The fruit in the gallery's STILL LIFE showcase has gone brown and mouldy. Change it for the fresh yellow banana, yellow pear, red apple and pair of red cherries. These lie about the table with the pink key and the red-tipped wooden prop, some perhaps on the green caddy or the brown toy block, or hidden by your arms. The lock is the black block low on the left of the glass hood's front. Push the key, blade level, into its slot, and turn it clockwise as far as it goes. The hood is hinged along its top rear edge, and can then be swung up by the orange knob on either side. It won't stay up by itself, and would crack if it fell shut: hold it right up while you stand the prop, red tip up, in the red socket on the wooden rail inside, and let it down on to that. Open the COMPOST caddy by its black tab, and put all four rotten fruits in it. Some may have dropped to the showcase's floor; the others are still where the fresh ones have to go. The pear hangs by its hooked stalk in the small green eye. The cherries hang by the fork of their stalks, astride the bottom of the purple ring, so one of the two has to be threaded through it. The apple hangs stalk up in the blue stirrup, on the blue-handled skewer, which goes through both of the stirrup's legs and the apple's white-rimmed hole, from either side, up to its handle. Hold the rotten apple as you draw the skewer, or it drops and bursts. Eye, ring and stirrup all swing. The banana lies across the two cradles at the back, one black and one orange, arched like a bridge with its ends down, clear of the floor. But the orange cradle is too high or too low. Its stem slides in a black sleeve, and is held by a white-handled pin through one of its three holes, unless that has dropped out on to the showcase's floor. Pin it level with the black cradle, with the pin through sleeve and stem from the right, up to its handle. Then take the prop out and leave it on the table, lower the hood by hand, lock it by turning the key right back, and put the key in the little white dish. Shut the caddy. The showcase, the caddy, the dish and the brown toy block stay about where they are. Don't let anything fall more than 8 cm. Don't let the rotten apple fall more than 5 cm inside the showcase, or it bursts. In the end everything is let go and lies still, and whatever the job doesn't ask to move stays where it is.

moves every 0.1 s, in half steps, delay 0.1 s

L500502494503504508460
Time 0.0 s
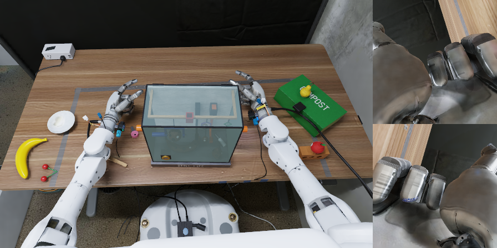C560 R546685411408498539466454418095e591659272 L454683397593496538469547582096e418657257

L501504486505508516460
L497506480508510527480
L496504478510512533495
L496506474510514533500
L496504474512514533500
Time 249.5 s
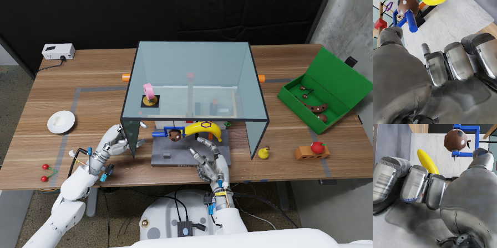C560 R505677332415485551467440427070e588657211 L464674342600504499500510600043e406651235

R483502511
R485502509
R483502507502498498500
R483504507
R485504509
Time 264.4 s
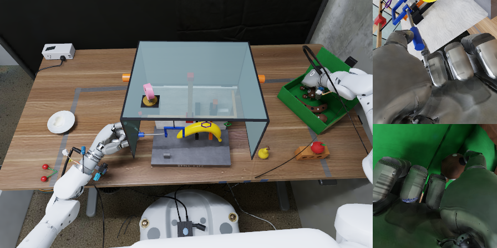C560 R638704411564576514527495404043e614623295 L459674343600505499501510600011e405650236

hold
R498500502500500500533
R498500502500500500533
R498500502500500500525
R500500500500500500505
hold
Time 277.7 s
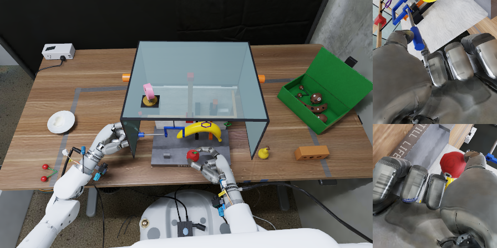C560 R502688329411533533455457422043e593653209 L459674343600505499501510600011e405650236

R464486526502494500490
R466492524500494500490
R468488524502494502490
R475490520502494502490
R479492517
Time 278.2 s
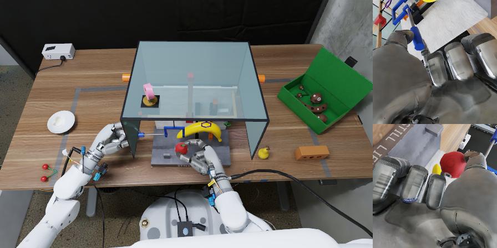C560 R494686334410532528460457419043e589658215 L459674343600505499501510600011e405650236

R483494513
R485494511500498500490
R485496509e501508520
R487494511500496500490
R485492511
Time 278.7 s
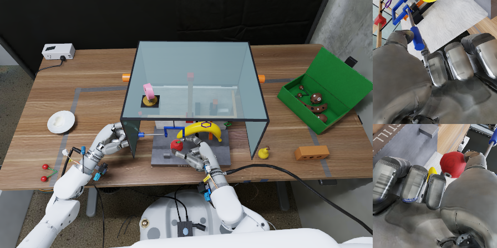C560 R491686336409533526462457418043e588660219 L459674343600505499501510600011e405650236

R491494509
R496494504
hold
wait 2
R502492504498500504490
R503482508495502508490
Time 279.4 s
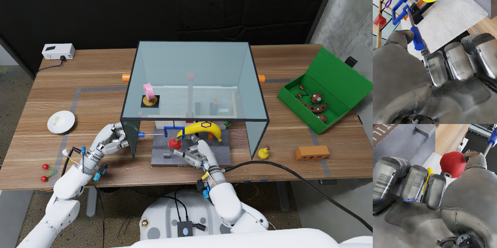C560 R490685337409532524463456418043e588661221 L459674343600505499501510600011e405650236

R505474512498502506490
R501472512
R501470512
R501466514
R501466514
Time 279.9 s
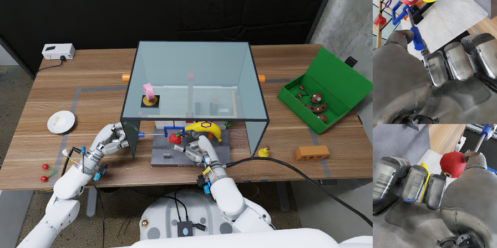C560 R490680339408531525463454419043e587661222 L459674343600505499501510600011e405650236

R499466514
R499478510
R500488506
R500498502
hold
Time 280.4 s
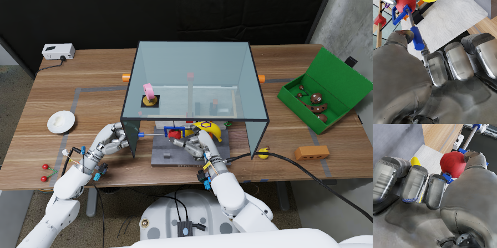C560 R490675341408530525463454419043e586662223 L459674343600505499501510600011e405650236

hold
R502498500500502502490 L500498500500500502490
R502498500500504504490 L500496500
R504498500500506504490
R504500498500506502490 L500500500500500502492
L500500500500500504492
L500498500
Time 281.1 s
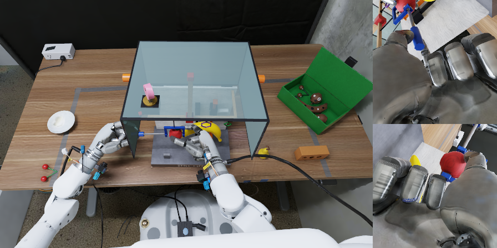C560 R491675341408528528461454420043e585662222 L459673343600506499500509600011e405650236

L500500498
L504502498
L510502499
L514500497
L512500497
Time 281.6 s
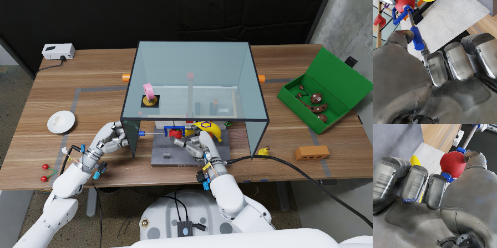C560 R491674341408528528461454420043e585662222 L460673343600507499500509600011e404649236

L514502497
L516502499
L516500499
L514500497
L515502493
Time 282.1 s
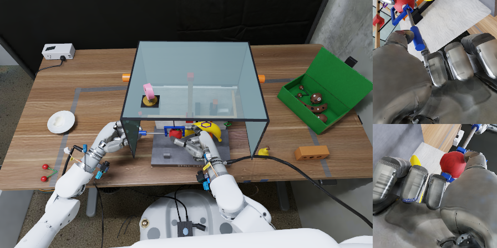C560 R491674341408528528461454420043e585662222 L461673344600507500499509600010e404649235

L515502493
L515502493
L515502493
L515502493
L515502493
L515502493
L515502493
L515502493
L515502493
L515502493
L515502493
L507502492
L501502492
L499502492
L492502495
L488502499
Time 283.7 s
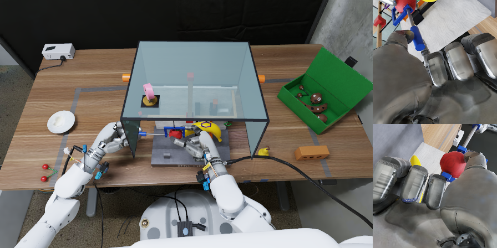C560 R491675341408528528461454420043e585662222 L460673343600507499500509600010e404649235

L486502501
L492500501
hold
hold
hold
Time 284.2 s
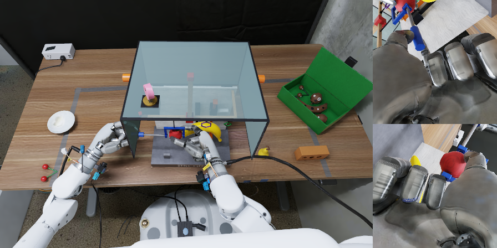C560 R491675341408528528461454420043e585662222 L459673343600507499500510600010e404649235

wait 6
R500500500500500502490
R498500500500500506490
R500502500500498506490 L500498500500498502493
R500504500
R502504500500500504490
R500502498500498506490 L504504498
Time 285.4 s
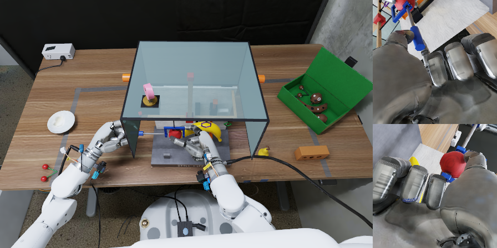C560 R490674341407525528464452420043e585662221 L458672343600508500499509600010e403649235

R502504498 L506502500
L508500501
L512500499
L516500499
L512500499
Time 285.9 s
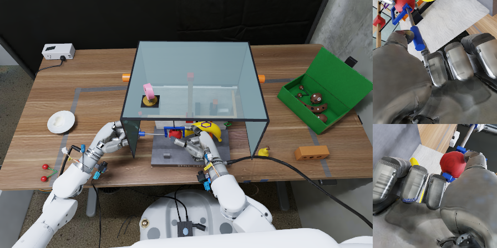C560 R491675341407523527465451420043e586661221 L460673343600508500499509600010e403649235

L514500499
L516500499
L516500497
L516500495
L514500495
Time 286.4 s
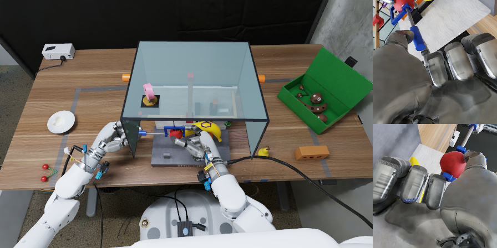C560 R491675341407523527465451420043e586661221 L461673344600508501498510600010e404649235

L514500495
L514500495
L515500493
L515500493
L514500495
L514500495
L515500493
L515500493
L514500495
L514500495
L515500493
L508500495
L502500494
L498502494
L494500496
L492500497
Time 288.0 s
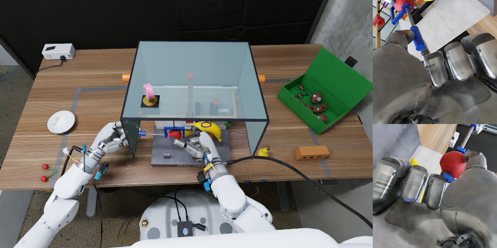C560 R490675340406523526466451420043e586661221 L460673343600508500499510600010e404649235

R504498504 L490500499
R504498504 L492500503
R502500504 L496500504
R502498502
hold
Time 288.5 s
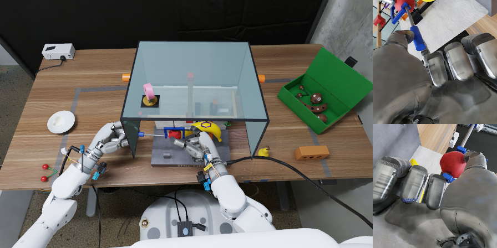C560 R490675341406523526466451420043e586661221 L459673343600508500499510600010e403649235

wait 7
R500498500500502502490 L500498500500498502493
R502498500
R500498500 L500500496
L500502496500496500493
hold
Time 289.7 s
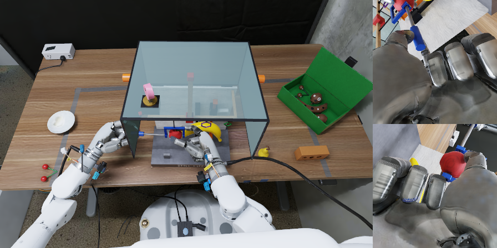C560 R491674341406522527465451420043e585661221 L459673343600509501498509600010e403648234

hold
L500500500500496500493
hold
L504500498
L504500500
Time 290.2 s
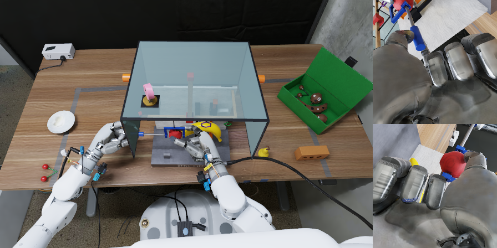C560 R491674341406522527465451420043e585661221 L459673343600509503496509599010e403648233

L508500501
L512500501
L514500501
L514500501
L516500499
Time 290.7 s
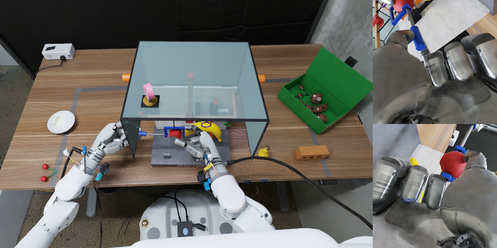C560 R491674341407522528465451420043e585661221 L461673343600509504496509599010e403648233

L518500497
L516500497
L516500495
L516500495
L514500495
L515500493
L517502493
L517500493
L515500493
L514500495
L516500495
L517502493
L515502493
L515502493
L508502495
L502502494
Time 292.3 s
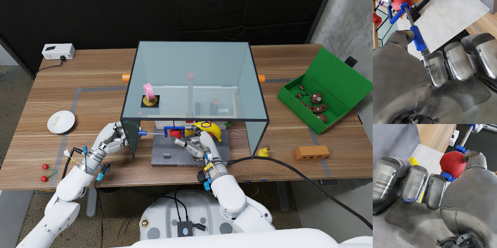C560 R491674341407522528465451420043e585661221 L461673344600509505494510599010e404649232

L498502494
L494500498
L490500499
L488500501
L490500501
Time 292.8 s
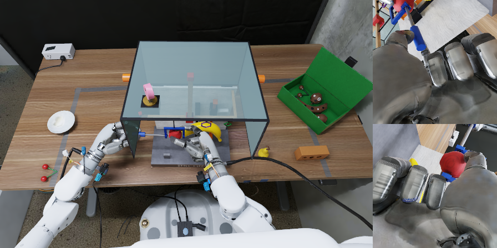C560 R490674341406522527465451420043e585661220 L459673343600509503496510599010e403648233

L496500502
hold
hold
hold
hold
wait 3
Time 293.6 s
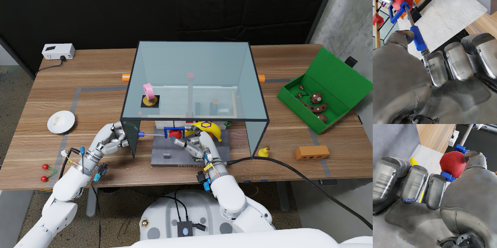C560 R491674341406522527465451420043e585661221 L459673343600509503496510599009e403648233

hold
R500500500500502498490
R500502500
R498500498500500496490
hold
R498500498500498496490
R500502498500498494490
